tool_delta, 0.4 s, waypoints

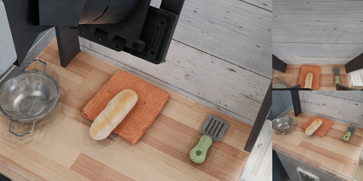R -3 375 354, 38 65 66, 88 -3 -48, 74. Camera 600, 0 81 59, 100 0 0

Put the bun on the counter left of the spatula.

R386466541502485501500
